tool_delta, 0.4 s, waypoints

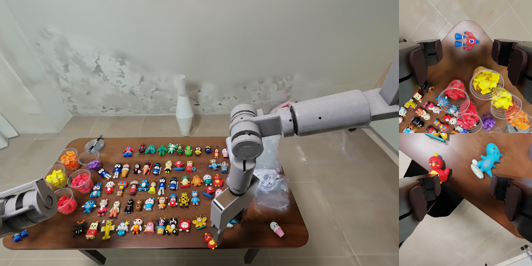R 101 742 273, 1 100 0, 79 -1 61, 101. L -703 667 295, -7 99 -7, -70 0 72, 100. Base. Camera 801, 0 68 73, 100 1 0

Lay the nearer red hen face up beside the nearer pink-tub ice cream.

R510444500501501495499 L501501500500500500500 B500500502
